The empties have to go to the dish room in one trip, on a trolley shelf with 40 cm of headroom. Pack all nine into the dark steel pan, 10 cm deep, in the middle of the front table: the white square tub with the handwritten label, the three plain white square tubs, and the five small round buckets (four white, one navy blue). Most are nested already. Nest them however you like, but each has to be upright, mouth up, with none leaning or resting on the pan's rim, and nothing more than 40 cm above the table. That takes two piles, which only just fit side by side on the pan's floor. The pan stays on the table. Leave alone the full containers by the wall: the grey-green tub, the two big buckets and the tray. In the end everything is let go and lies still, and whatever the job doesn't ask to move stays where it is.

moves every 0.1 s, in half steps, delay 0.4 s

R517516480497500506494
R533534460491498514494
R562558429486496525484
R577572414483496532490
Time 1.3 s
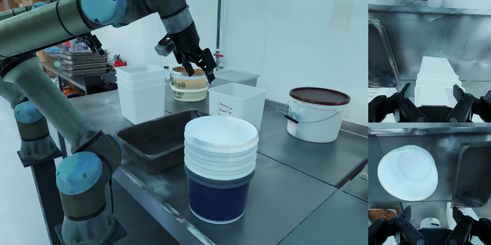C523 R516546450537588531438499579087 L394548593535588532435498576088

R588582401480496535480
R587584400478496536489
R584580401480496535481
R581578405480496535490
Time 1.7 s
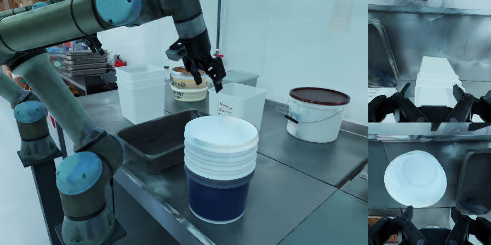C523 R523553442527593526437497578076 L394548593535588532435498576088

R564560428485498526487
R547544448490498519495
R521520475496500509500
R510508488
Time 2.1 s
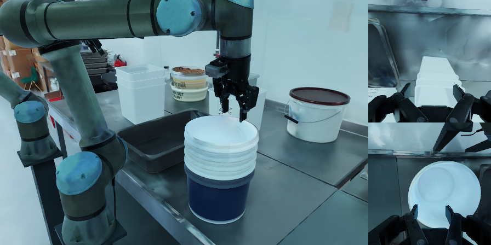C523 R539568423505599514437492577057 L394548593535588532435498576088

hold
hold
hold
hold
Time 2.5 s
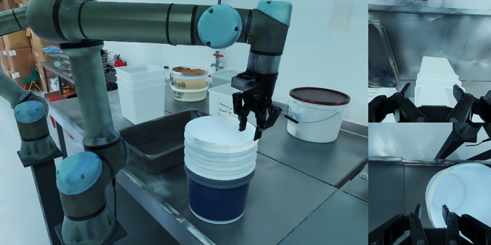C523 R546576415494599508437490577048 L394548593535588532435498576088

R500518500 L529508503
R500538500 L556514507499500498500
R498554501 L601526512498498496495
R498554501 L624532516497498495495
R498556501 L644538516495498496492
R500560500 L647534517497498495500
R500558500500498500460 L649536516496498493493
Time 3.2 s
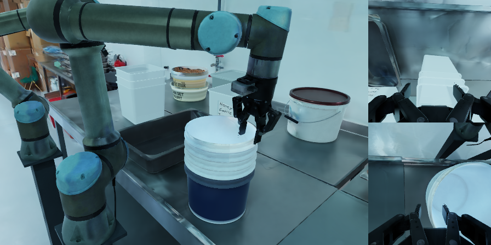C523 R547581414494599508437490577048 L403550594536588532435499576088

R500554500500498500460 L650536518496498493500
R500532500500500500460 L648536519495500496494
R500514500500500500468 L650536518495498496500
R500502500500500500484 L647536517497498495494
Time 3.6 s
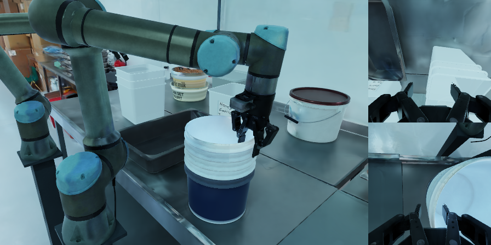C523 R547590415494599508437490577048 L427556597538587531434503575079

R498502501500500500484 L649538516496498493500
R498502501500500500484 L649536516497500495493
L650538518495498496500
R498470501 L650538518497498495493
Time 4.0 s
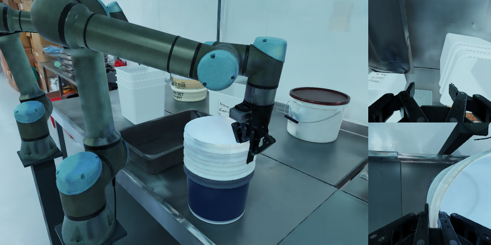C523 R547595414494600508437490577015 L454563600541587529433507574073

R498438501 L650538518496498493500
R500384500 L649538516496498493493
R500358500 L649538516495498496500
R500338500 L649538516495498496494
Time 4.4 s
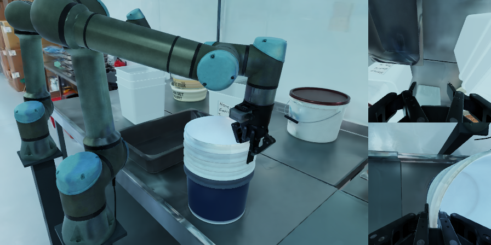C523 R546595414493599508437490577015 L481569603543586527433511573066

R498338501 L649540516497500495500
R483344523 L647540517497498495493
R467356545 L647540517497498495500
R437404586 L640538516495498496494
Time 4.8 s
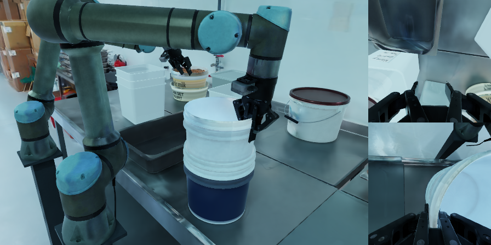C523 R546575414493599508437490577015 L509576607546585526432515572059

R418440609 L635538515495500496500
R402490627 L603530511
R402512627 L576524507499498498500
R405542625 L536514504
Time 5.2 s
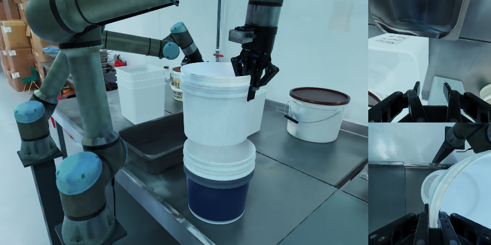C523 R542548420493599507437490577015 L536583610549583525432519571052

R408554621 L514508501
R411572615
R414580611
R416586610
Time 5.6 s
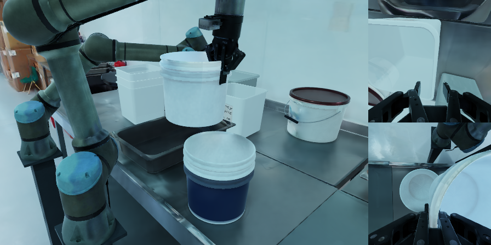C523 R526545442493599507436490577015 L554587612551583524432521570050

R416586610
R416586610
R418586609
R420584606
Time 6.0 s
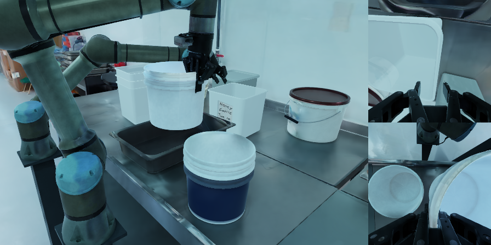C523 R510559463493600507436490577015 L554588612550583524432521570050

R422582600
R439562577
R456546557
R481522528
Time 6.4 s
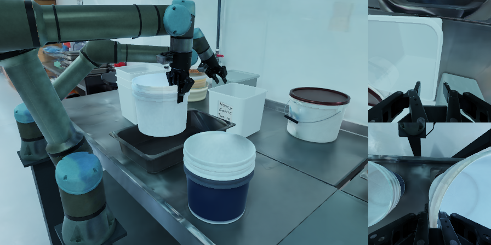C523 R494575483494600507436490577015 L554588612550583524432521570050

R490510512
hold
hold
R499518503 L500514500
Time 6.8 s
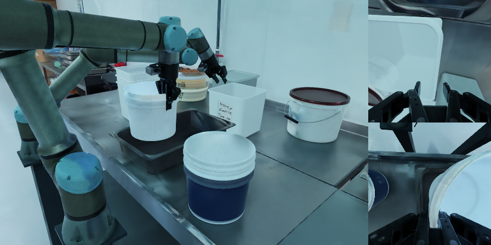C523 R484586497494600507436490577015 L554588612550583524432521570050

R501534506 L500530500
R501550506 L500542500
R502552504 L500546500498502501500
R500576500 L500552500
R500596500 L500554500
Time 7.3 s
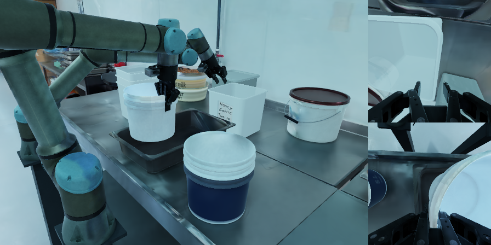C523 R484589498494600507436490577015 L554590612551583524432521570050

R498596501 L500552500500500500460
R500582500 L500548500500500500460
R500556500 L500532500500500500460
R500542500 L500518500500500500469
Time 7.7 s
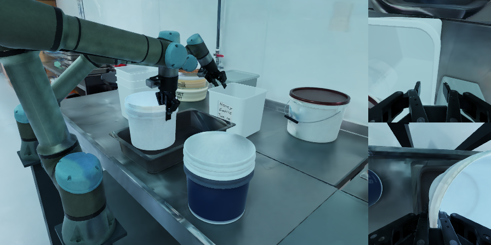C523 R484599498494600508436490577015 L554596612551583523432522570050

R501520502500500500533 L500508500501500502485
R500512500500500500533 L500508500499500503490
R500502500500500500533 L500508500499500503490
R500502500500500500523 L502508499498500501490
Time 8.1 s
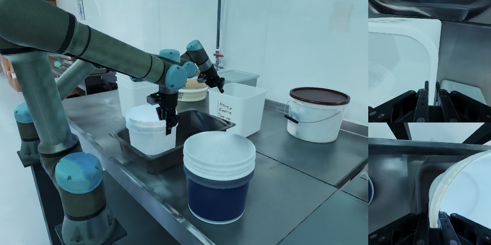C523 R484613498494600507436490577015 L554602612551582523432522570012

R500470500500500500511 L500478500
R500440500 L500450500
R512396485 L500398500500502500490
R523376470 L500360500
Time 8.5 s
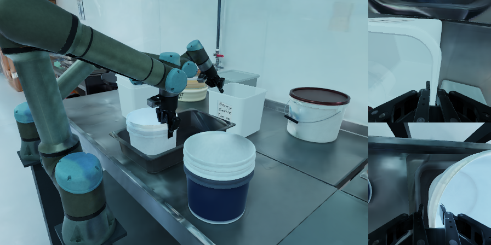C523 R484615498494600507436490577042 L554602612551583523432522570010

R551384434 L474350485501504497490
R568408410 L447362469
R585434387 L407398445502504499490
R586440384 L387428433500504500490
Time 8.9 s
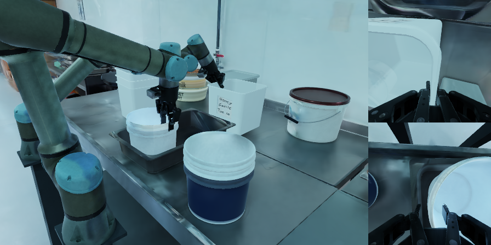C523 R486600495493600507437490577048 L554589612550583522433522571010

R588450381 L369466424
R589454378 L371478423501504497490
R591468377 L368500423
R592478374 L369506424501504497490
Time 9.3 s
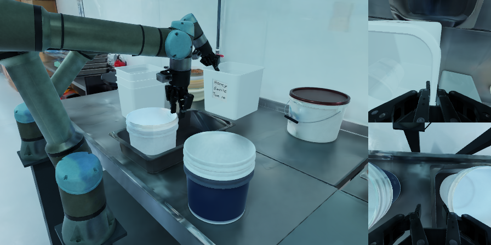C523 R497587480493600507437490577048 L543571606551583522434522572010

R592494374 L376510428499504498490
R592504374 L384510430
R591522377 L413506447
R592532379 L434502460502502499490
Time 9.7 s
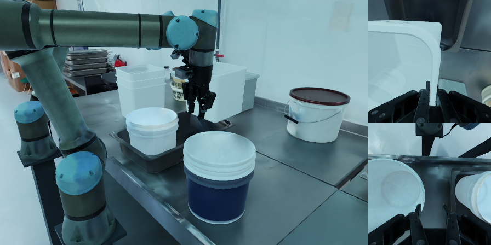C523 R516579455494600508437490577048 L516570590552583521436521574010

R586544384 L470498482
R581546392 L486496491
R561540418 L503494501
R545530440 L502496499
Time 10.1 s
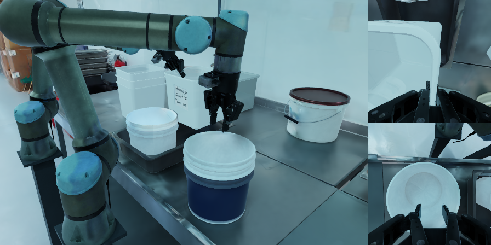C523 R531581435493599508437490577048 L499573580552583520437522575010

R523514470 L502496499
R510506485 L502496499
hold
hold
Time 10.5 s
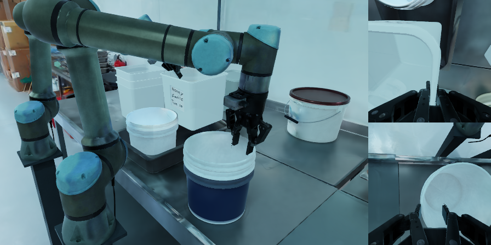C523 R544589417493599508437490577048 L496573579552583520438521575010

hold
hold
R500518500 L500514496496500502490
R500536500 L499528489492502506490
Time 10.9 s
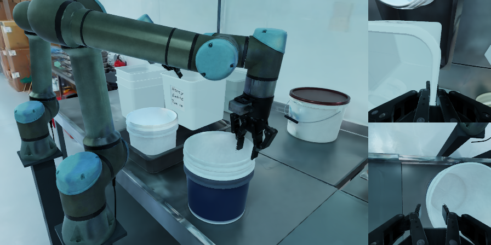C523 R546590414494600508437490577048 L496572579552583520438521575010

R500550500 L498546492494502506490
R499550498 L498556496
R499554498 L498580501
R499558498 L500600500
R500556500500500500460 L500600500
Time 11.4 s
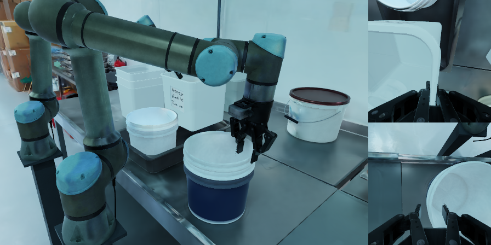C523 R546595414494600507436490577048 L496576577551585517438522575010

R498552501500500500460 L500584500
R498530501500500500460 L500560500
R498514501500500500468 L497546499
R500500500500500500484 L500526500498500501539
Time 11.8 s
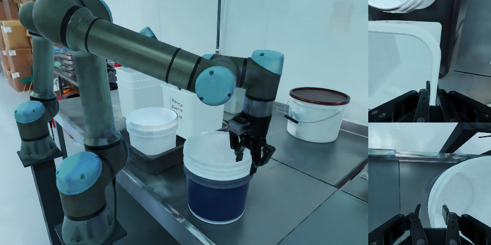C523 R546604414494600507436490577047 L496589577551584517438522575010

R500500500500500500485 L497516499499500503539
R500500500500500500485 L500506500500500500539
L498506501501500502526
R500472500 L498474501500500500512
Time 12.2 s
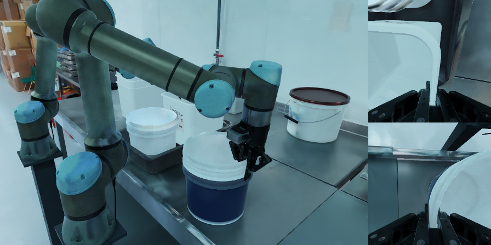C523 R546609414494600507436490577015 L496599577551584517438522575010

R500444500 L497446499
R500398500 L496396505
R500374500 L492370511
R501352502 L477354528
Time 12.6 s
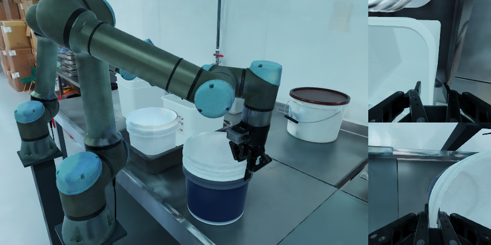C523 R546609414494600507436490577015 L497600577551585517438522575049

R499350503 L463360542
R485354519 L443376564498502505500
R472362537 L431390579496504509500
R445392572 L416418597493504513500
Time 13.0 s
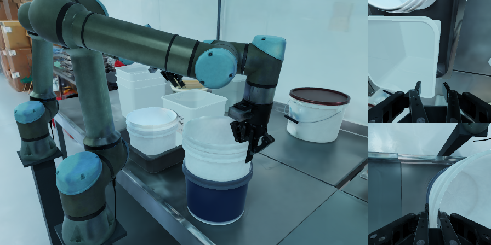C523 R546591414493600507437490577015 L495581579550585517438522575048

R430420594 L409434605493504513500
R413452614 L402456611496504514500
R414466616 L402464613496506514500
R410484620 L401482616494506514500
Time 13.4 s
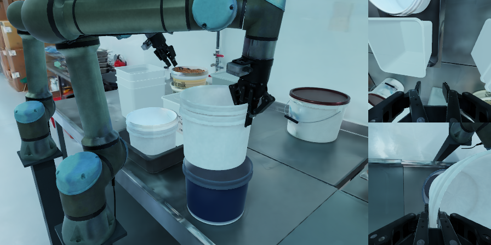C523 R542565418494600507437490577015 L485559590547587514438521576048

R409492618 L400490619493506513500
R407500619 L399506617493504513500
R409504618 L399516617494504514500
R410510620 L401532616494504514500
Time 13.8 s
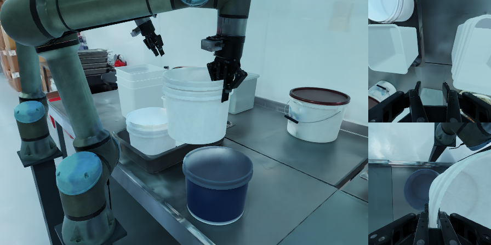C523 R526556441494600507436491577015 L465549613539592509439518577048

R410512620 L403542615494506514500
R409514618 L404558610493506513500
R409512618 L408566608493506513500
R415512613 L413572600495504512500
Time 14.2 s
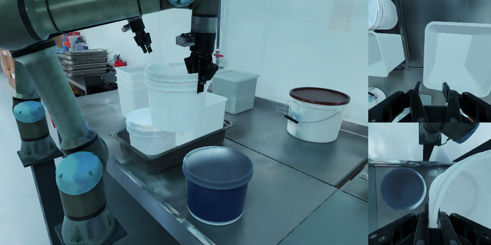C523 R511557460494600507436490577015 L449550632532594505439517578048

R419512608 L419572595495504512500
R439508582 L438558571497504511500
R455506560 L456544553496502509500
R479502529 L479522525
